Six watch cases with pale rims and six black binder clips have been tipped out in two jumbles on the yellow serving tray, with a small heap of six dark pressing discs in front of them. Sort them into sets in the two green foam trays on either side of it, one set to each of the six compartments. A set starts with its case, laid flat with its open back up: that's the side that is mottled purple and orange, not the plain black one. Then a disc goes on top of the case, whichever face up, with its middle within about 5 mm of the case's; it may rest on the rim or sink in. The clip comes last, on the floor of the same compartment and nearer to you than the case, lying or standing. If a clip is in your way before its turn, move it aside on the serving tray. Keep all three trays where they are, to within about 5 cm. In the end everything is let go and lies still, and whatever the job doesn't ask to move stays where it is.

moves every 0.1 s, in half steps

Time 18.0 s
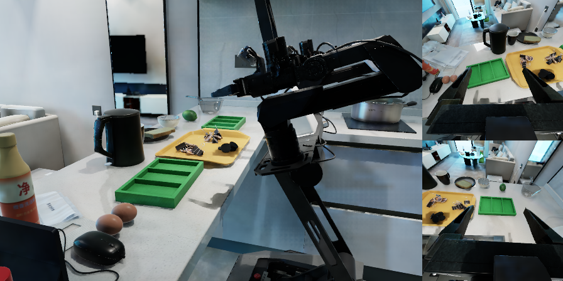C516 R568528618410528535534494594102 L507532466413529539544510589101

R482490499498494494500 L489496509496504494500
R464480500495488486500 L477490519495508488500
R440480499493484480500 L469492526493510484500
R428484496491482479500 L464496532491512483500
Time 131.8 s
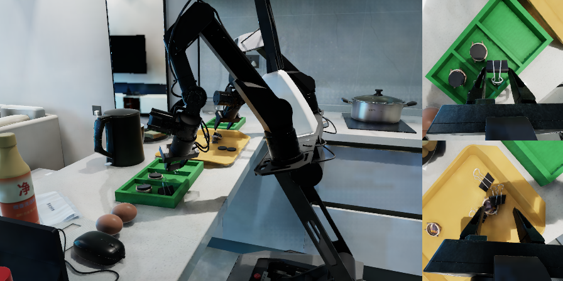C516 R511586581467583545588510547057 L473586463470581550586501550041

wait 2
R500500504496498500500 L500502502498498500490
R498500506492494500500 L500502502494498500490
R497498510488490499500 L502502502492498500490
R497496514486490499500 L506504506492500498490
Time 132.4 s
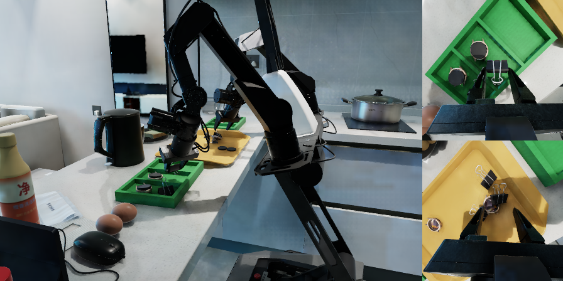C516 R511587581465586538585512552057 L473587462470583546586502551041

R497496518482486499500 L504504506490500497490
R497498518478482499500 L502504506490500497490
R497498524478482501500 L502508506492500500490
R497500524478482503500 L504514504492500500490
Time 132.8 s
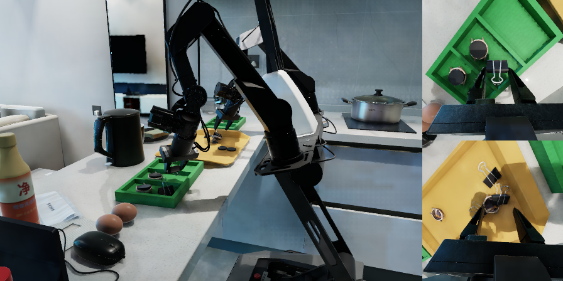C516 R510587583461590519576520561057 L473589463470586541586505551041

R495504524478482503495 L506520504494498498490
R493508524480482503495 L508524506496498496490
R487522519488490503500 L508522504
R481534515494496504500 L506518504
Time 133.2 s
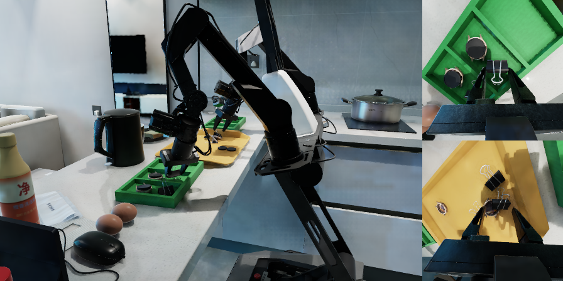C516 R508590585458591504569529567053 L473592463471588538585506552041

R486538507 L504514502
R490534507 L504512502
R490518505 L504508502
R490510503 L504508502
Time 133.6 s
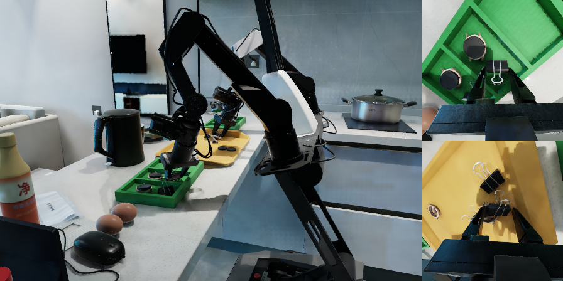C516 R507596586459591503568529567053 L474594463471588538585506552041

R494504504500500500478 L504504502498500498514
R496502504500500500478 L504502504498500498508
R498500504500500500488 L502502504
R500500504500500500490
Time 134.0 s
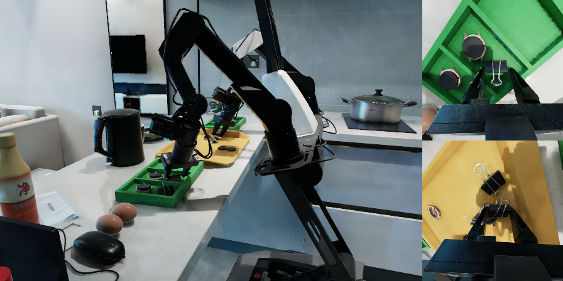C516 R506596586459591503568529567042 L474595463471588538585506552049

R500500504500500500490
R498500504500500500490
R498492504 L502492502
R500484502 L502484500
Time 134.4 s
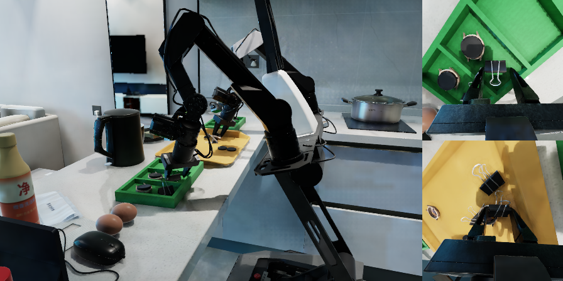C516 R507596586460591503569528567042 L474594463472588538585505552049

R498472500 L498472500
R496462500 L496464500
R494460498 L494462500
R496464498 L494466498
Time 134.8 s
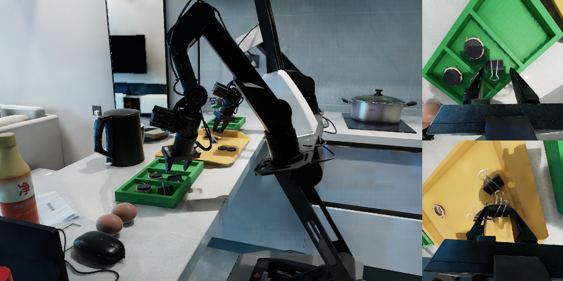C516 R507590587460592503569528567042 L475589464473589538585504552049

R496478496 L494480496
R498488496 L492490498
R498494496 L494496498
R498496498 L496498498
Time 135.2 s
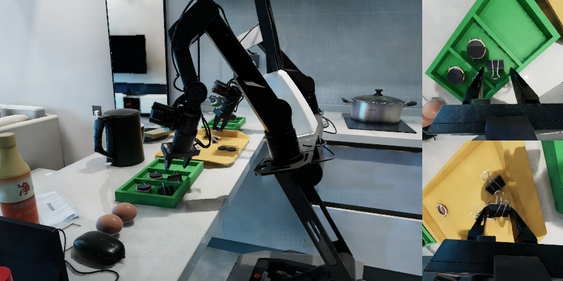C516 R507589587460591503569528567042 L475587464473589537585505552049

R498496498 L498498498
R498494498 L498498498
R498496498
hold
hold
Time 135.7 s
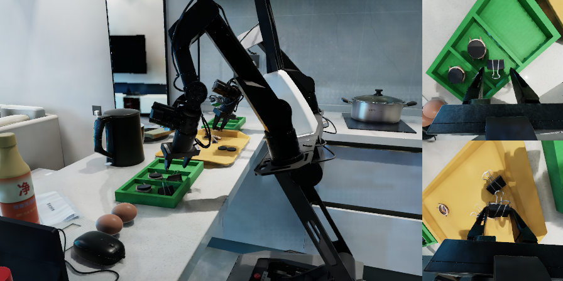C516 R506588587459591503568528567042 L475587463472589537585505552049

hold
R505496512502498500490 L499498516498502500500
R511492527504494500490 L500498534496504500500
R514488543506490500490 L501500560494508498500
R517490559508490498490 L502500574494512498500
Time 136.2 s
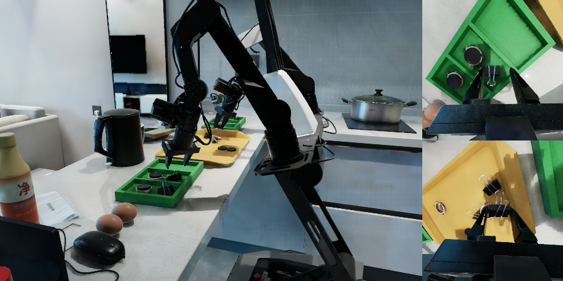C516 R508587591459591504564526572042 L474587470474590535586506550049

R515492551506494498490 L500498566496512500500
R515494551506494500490 L502498566494510498500
R519496553508490500490 L502500572492510498500
R523498563508490498490 L501500586492514498500
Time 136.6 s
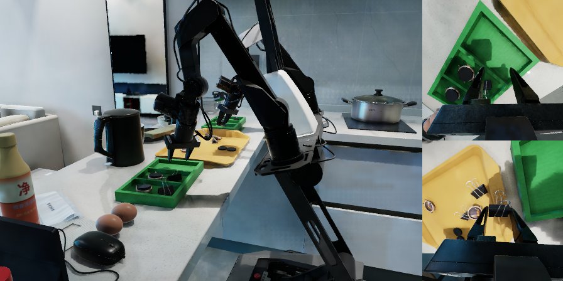C516 R512586601459591505558522578042 L475587482477592531589507544049

R516498545504494498490 L501500562496510498500
R515498549506494498490 L503500562496510498506
R519500555508490498490 L504502566492508496506
R522500569508490498490 L505502584492512496500
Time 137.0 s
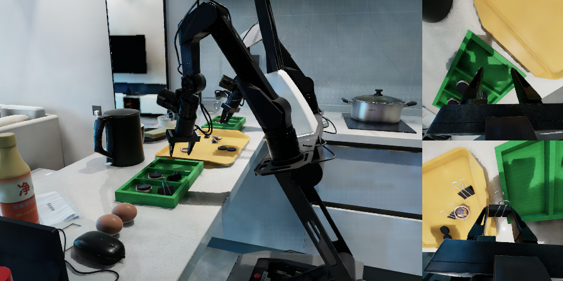C516 R515585610460591507552517583042 L475587494480594528592508539054

R515500549506494500490 L503502562496510498500
R517500551506496500490 L503504560496510496500
R521502555508490498490 L504504566492508496500
R524502569510490499490 L503504584492512496500
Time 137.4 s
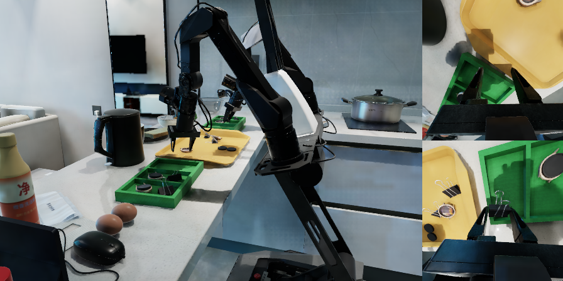C516 R518586618460591508547513587042 L475587504483595525594507534054

R517502549506494498490 L505502562496510498500
R517502549506494498490 L503504560494508496500
R519502553506490498490 L504504566492508496500
R523502565508492498490 L503502584494512496500
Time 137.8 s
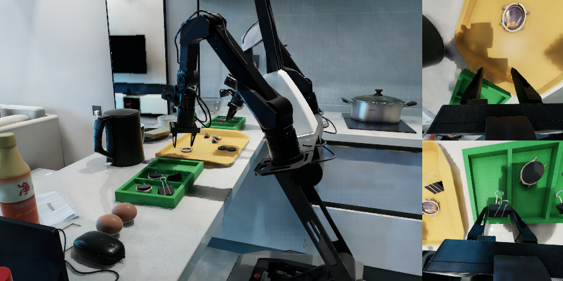C516 R522586629460591509539507592042 L475587519488597521596506527054

R516500547506496500490 L505502560494508496500
R516500541504496500490 L503504552496508498500
R516502537504492498490 L503504548494506498500
R516502541506496498490 L505504550496506498500
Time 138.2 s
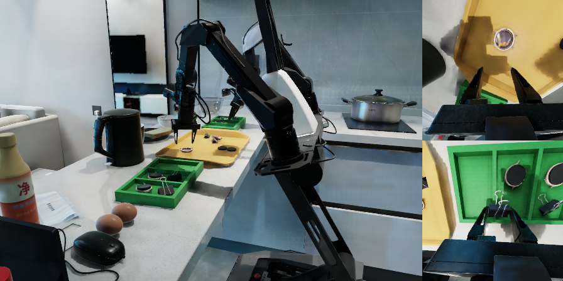C516 R525586637460591511534504594042 L475587528491598519597505523054

R512502533504496498490 L504502544496506498500
R511502525 L504502534496504498500
R511504521502498498490 L504504528498504498500
R509504519 L505504522
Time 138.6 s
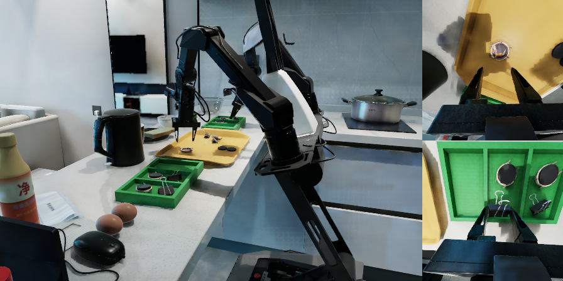C516 R526586641460591512532501595042 L475587534492598518598504520054

R507504516502498498490 L505504518498502498500
R507504516 L505502518496502498500
R507504514500498498490 L505502520
R507504514500496498490 L505504520498504500500
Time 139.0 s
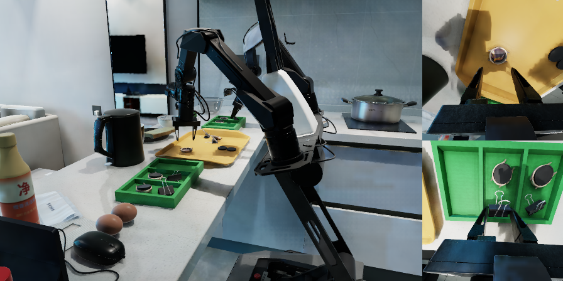C516 R527586644461591512530500595042 L475587537493598516598504519054

R505502510 L503504514
R506502506 L504504506
R504502504 L504502502
R504502504 L506502502
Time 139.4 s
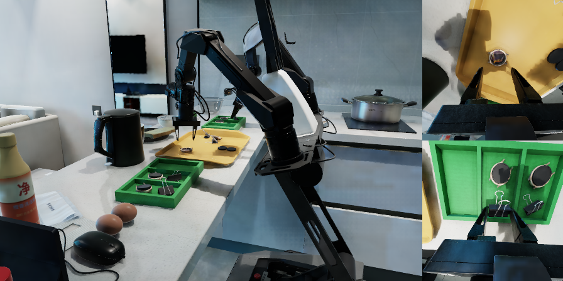C516 R528586644461591512530500596042 L475587538493598516598504518054

R504502502 L504502502
L504502502
L504502502
L502502502
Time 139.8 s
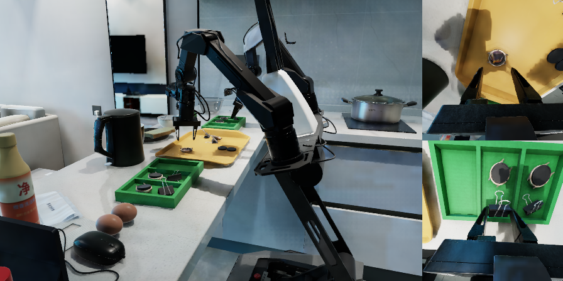C516 R528586645461591512530500596042 L476587538493599516598504518054

hold
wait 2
R500504498502502496490 L500508500500504498500
R498504498505502490490 L500514502500508494500
R496508496507502488490 L498524504500508494500
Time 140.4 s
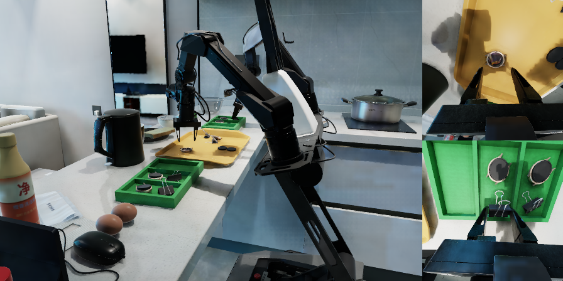C516 R529587645466593515531497595042 L476589539496599516599502513054

R494508494507502488490 L494532506500506496500
R496518494505500488490 L494536504
R492524496504500492490 L494534504500502498500
R496528496 L494526504
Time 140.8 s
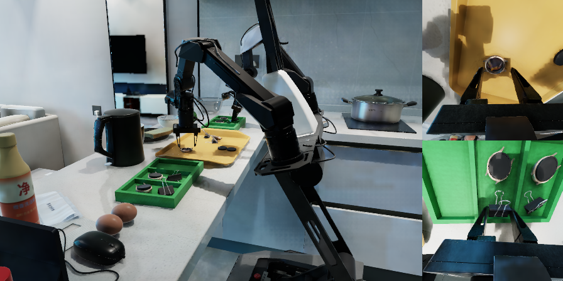C516 R528591645472594518531491595042 L477595540499599515600500510054

R498526494500500498490 L492522502
R500518496 L494514502
R498512498 L494510500
R496504498500500500514 L494506500502498500479
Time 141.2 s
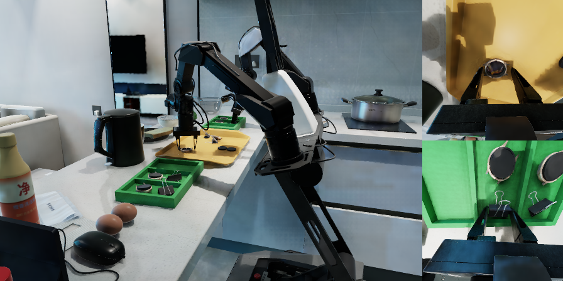C516 R528594645473594518531491595043 L476598541499599515600500510050

R496502498500500500508 L494502500502498500479
L496500498500498500488
L496502498500500500489
L496502498500500500489
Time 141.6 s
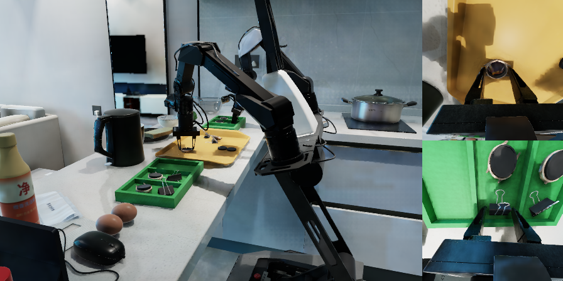C516 R528594644473595518531491595050 L476598541498599516600500510045

L496500498500498500489
hold
R500492500 L496492498
R500484500 L498484498
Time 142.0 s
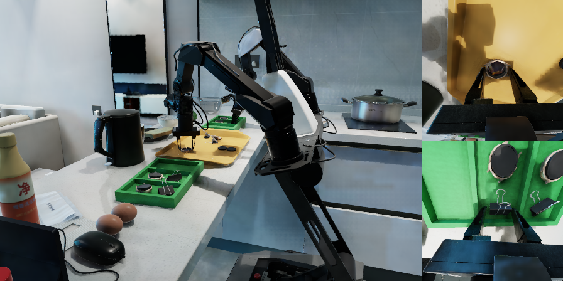C516 R529594644474595517531491595050 L476598541499599516600499510045

R498472500 L498472500
R496462502 L498462502
R496462502 L498460506
R496466502 L500464504
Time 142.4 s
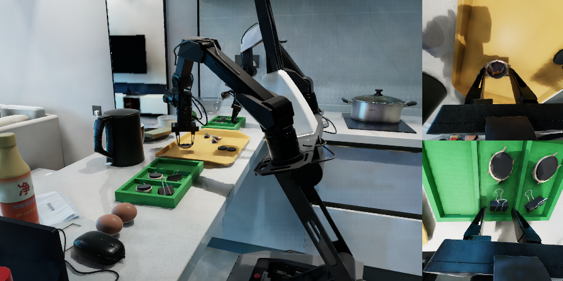C516 R529588644474595517531491595050 L475593540499599515599499511045

R498480502 L502476504
R498490502 L504486506
R500496502 L504492506
R500496502 L504494504
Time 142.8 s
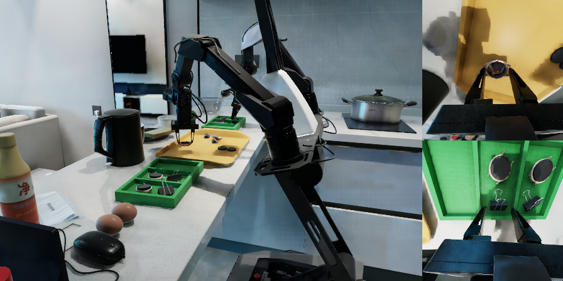C516 R528587644473595518531491595050 L475591540499599516599500511045

R500496502 L504496504
L504496504
L502496502
L500496502
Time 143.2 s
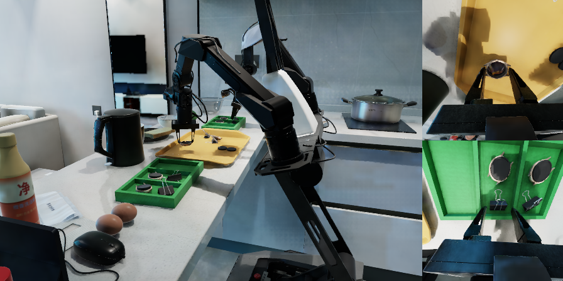C516 R528586644473595518531491595050 L475590540499599516599500510045

hold
hold
R497500490500494500500 L499498490
R493500480498490498500 L497498480
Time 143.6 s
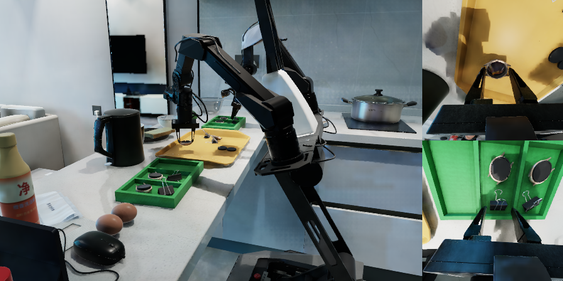C516 R528586643473595517530491595050 L476590540499599516599500510045

R486500461496480496500 L494498466
R481500447494474496500 L488498457500496500490
R475500435492468498500 L485498447
R474502426492464498500 L485496443500496500490
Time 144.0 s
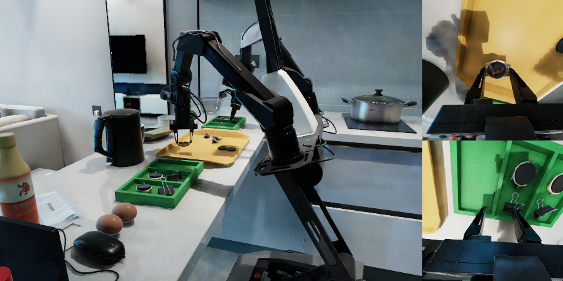C516 R525586633473596509512494599050 L474589532498599516599500512045

R483502451494476498500 L490498459
R483504447494476498504 L490498453
R481504437492470498500 L487498439502498500490
R485506449494476500500 L487498449
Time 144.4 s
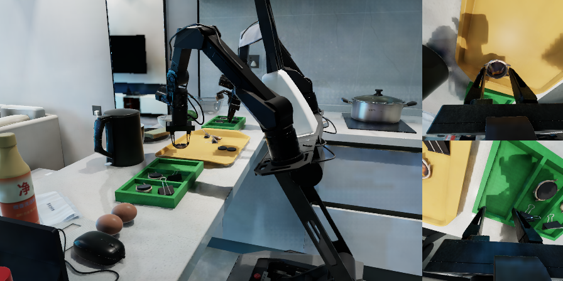C516 R521586623473596500494498600053 L472588523498599516599500513045

R485506449494476500500 L487498447500494500490
R481506437492470500500 L487498441
R485506449494478500500 L489498449
R485506449494476500505 L487498447500494500490
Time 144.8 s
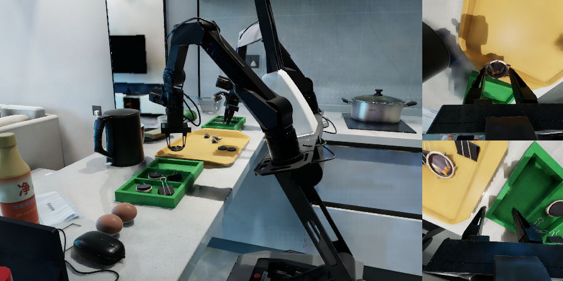C516 R518586614473596493480501598053 L469588515497599516599500516045

R481506437494468502505 L487500439500496500490
R487504449494478502500 L489500449
R487506449494478502500 L489500449500494500490
R481506437492470502500 L489500441
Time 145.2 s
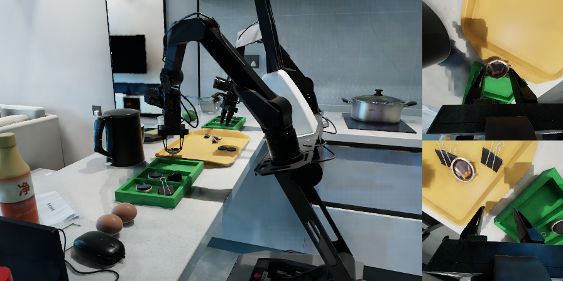C516 R514587604474595484461504592057 L468587505497599517599500517045

R487506449494476502500 L491500447
R489504451494478502500 L490500455500494500490
R485504449494476504500 L490500459
R485504449494476504500 L490502455
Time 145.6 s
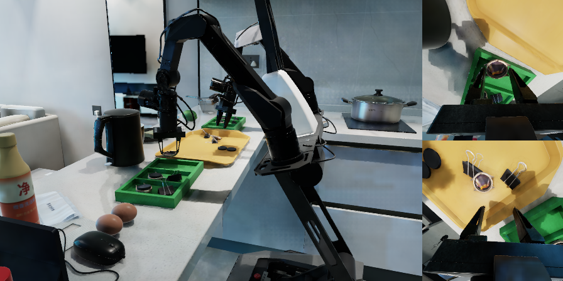C516 R511587594474594476446507584057 L466587497496599517598500519045

R490506457496480504500 L492502464
R492504464496484504500 L496502472500496500490
R492504468496486502500 L495500476
R491504474498488502500 L497500480
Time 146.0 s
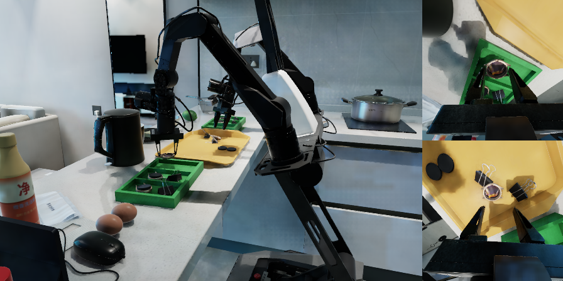C516 R509587588475592471438507578057 L464587492496599516598501521045

R495504478498490502500 L497502482
R499504480498492500500 L497502482
R497504482498492500500 L497502482
R497504480496492502500 L497502482
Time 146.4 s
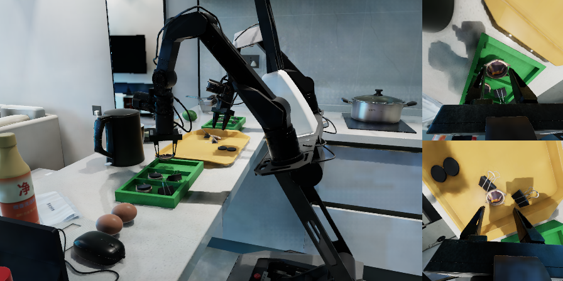C516 R508587585475592469434507575057 L464587489496599516598501521045

R497504482498492502500 L497502482
R499506488498494502500 L499500486
R500504492 L500500492
R500504496 L500500496
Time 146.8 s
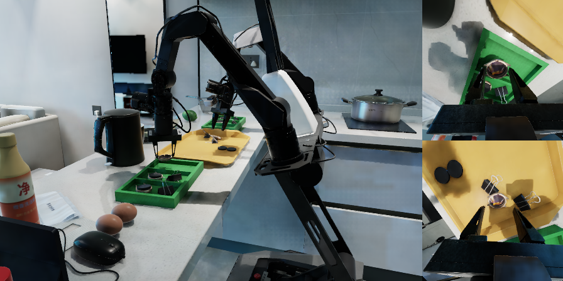C516 R508587583475591467432507573057 L463587488496599516598501521045

R500504498 L500502496
R502504498 L500502496
R502504496 L500502496
L502502496
hold
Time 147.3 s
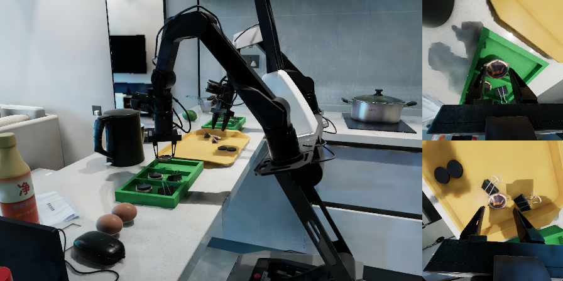C516 R508587583475591467431507572057 L464587487496599516598500521045

hold
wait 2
R500512496498502502500 L502514504498498500490
R498522492496504506500 L506530506
R499536490498504504500 L508536506
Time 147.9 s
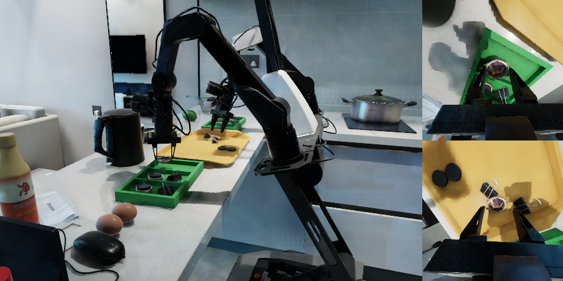C516 R506590582471589466432506573057 L463590488495598516598502522045

R495540488500504502500 L512534505
R493534488 L506524502
R494526492 L504520500
R496516496 L502516500
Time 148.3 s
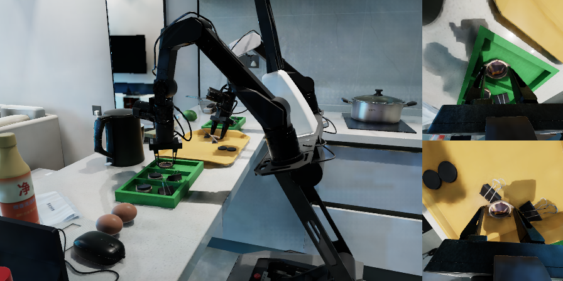C516 R506596579471589465433507573057 L464594488495599516598501522045

R494510498 L502512502
R496504500500500502477 L502508502498500500514
R498502502500500500477 L502504502498500500507
R498500502500502500487 L502504502
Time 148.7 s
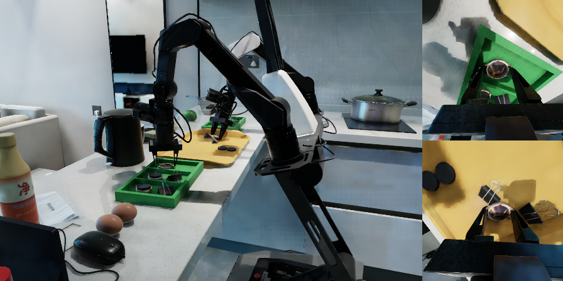C516 R505596579471589465433506574045 L464595488495599516598501522053

R500502504502502500490 L504502502
R500500502502500500490 L504502502
R500500502500500500490 L504502502
hold
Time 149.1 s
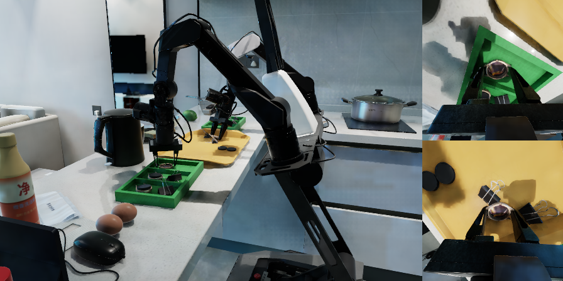C516 R505597579470589466433506574045 L464595488495599516598501522052

R500492502 L502494500
R500484502 L502484500
R500472500 L500472500
R498462500 L496462502
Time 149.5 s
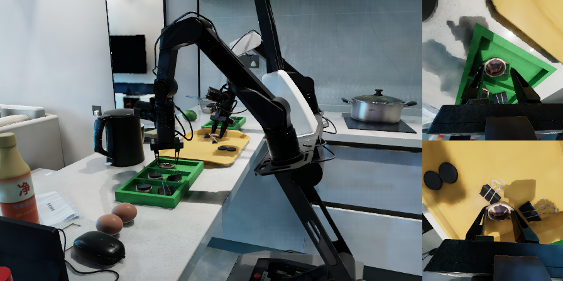C516 R506594579471589466433507574045 L465593488497599515598500522052

R496460500 L494462504
R496464500 L492466504
R496478500 L494478504
R496490498 L494488502
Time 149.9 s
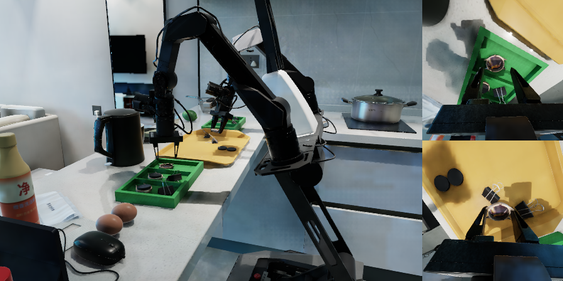C516 R505589579471589466433506574045 L465588488496599515598500522052

R498496498 L496496502
L496496502
L496496502
L496496502
L498496502
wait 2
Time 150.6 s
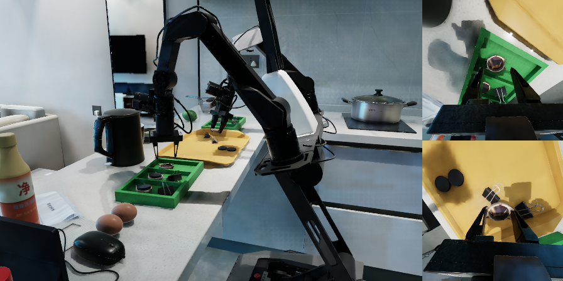C516 R505589579471589466433506574045 L464588488496599515598501522052

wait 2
R499496512502502498490 L509500511500498500500
R499494522504502496490 L521500521498496498500
R496490534506502494490 L542500538498494498500
R496492542508502492490 L553502549496494498500
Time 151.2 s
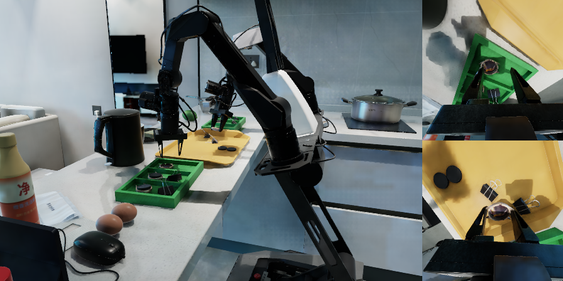C516 R506588582474591468433507574045 L469587493495599513596501527052

R496494534506502496490 L542502536498498498500
R496496534504502496490 L542502538498498496500
R498496538506502494490 L548502543496492498500
R496494544508504492490 L557502553498494496500
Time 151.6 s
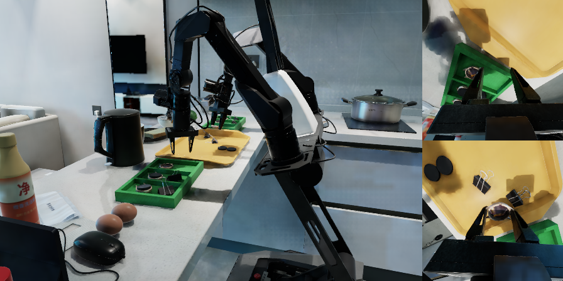C516 R505587589477593472434506575045 L477587501496599511595500532052

R495496550508504492490 L559502553498494496500
R495498558510502493490 L557504553496494498500
R495502560511504491490 L559504551496494498500
R497504558511504491490 L561506551496494496500
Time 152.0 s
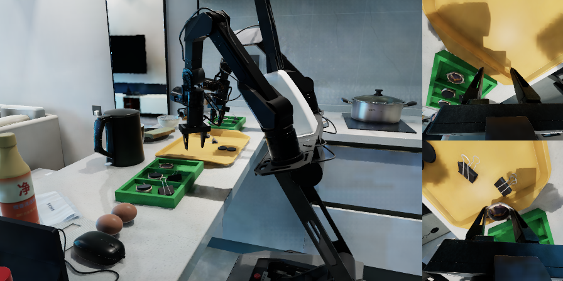C516 R504585598482596479436505576045 L487587512496599509592500540052

R499508560511504491490 L559506551496494496500
R501508558511504489490 L557506553496496496500
R499508558511504489490 L557504553496494496500
R497508558511504491490 L557504553496494498500
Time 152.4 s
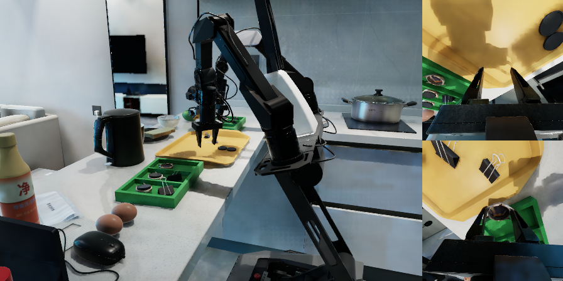C516 R504586609488598486437503578045 L498587522498600507589499546052

R499510558511504491490 L555504553496494498500
R499510554509502490490 L557504553496494498500
R499508550509502490490 L557506553496494498500
R499508548508504492490 L555506551496496498500
